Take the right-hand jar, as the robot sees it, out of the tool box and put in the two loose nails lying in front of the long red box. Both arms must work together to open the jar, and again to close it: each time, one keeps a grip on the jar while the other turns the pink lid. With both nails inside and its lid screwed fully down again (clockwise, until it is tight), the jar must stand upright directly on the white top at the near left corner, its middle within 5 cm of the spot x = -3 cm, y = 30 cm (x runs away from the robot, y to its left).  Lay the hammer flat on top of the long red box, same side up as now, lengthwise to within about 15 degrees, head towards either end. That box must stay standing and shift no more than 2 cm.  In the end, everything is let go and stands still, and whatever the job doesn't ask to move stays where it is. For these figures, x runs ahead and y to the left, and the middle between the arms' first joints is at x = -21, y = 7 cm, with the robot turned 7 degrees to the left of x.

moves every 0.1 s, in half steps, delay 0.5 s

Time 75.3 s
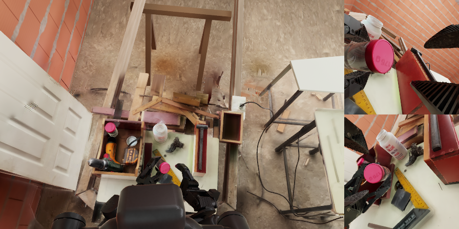C567 R501798298452566558467548419075e568737184 L493815317553525581542575449050e413754205

hold
hold
R488514514
R475530525
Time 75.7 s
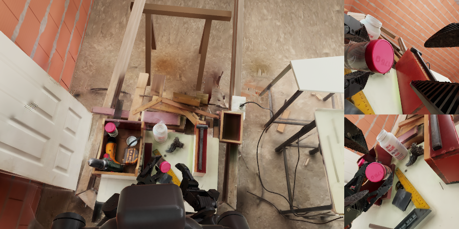C567 R501798298451565558467548419075e569738185 L493815318553525581542575449050e412755207

R474530532
R478524529
R481524526e496526537
R481524524e503524538
R487514516
R496504507500500500465
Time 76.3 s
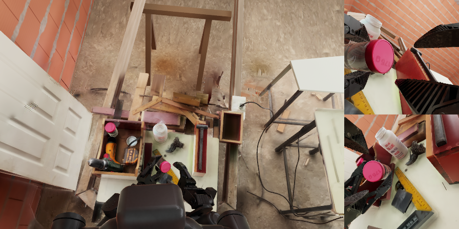C567 R497802301451565558467548418075e568741189 L494815318553525581542575449050e412755207

R502502501498500499465
R502502501498500499472
R500500500500500500486
R500500500500500500486
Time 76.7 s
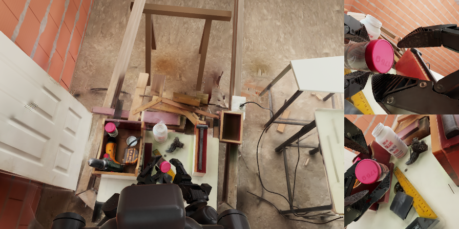C567 R494806305451565558467548419075e566745194 L494815318553525581542575449050e412755207

R500500500500500500486
R500500500519474476490
R500500500541446452490
R501502498548434444490
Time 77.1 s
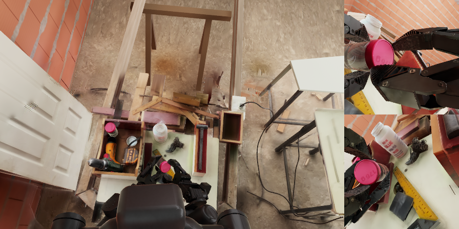C567 R494806305451566558467547418055e567746195 L493815318553525581542575449050e412755207

R501502498546434443490
R500502500547434441490
R502502501547434441490
R502502501546434443490
R502500501546434443490
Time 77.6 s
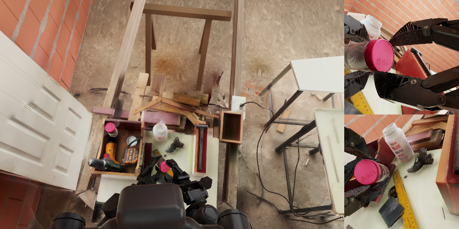C567 R494806306452565558507569428056e577744202 L493815318553525581543575449049e412755207

R508490493526462468490e530480525
R515480485506490492490e522478493
R518476478
R518474478
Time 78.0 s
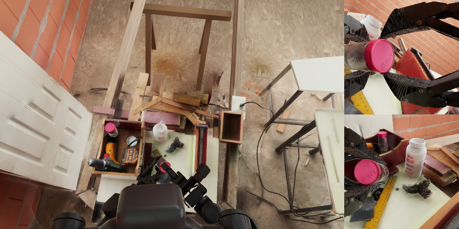C567 R494806306452566558558574465056e589741213 L493815318553525581543575449049e412755207

R513488484
R506498492
hold
hold
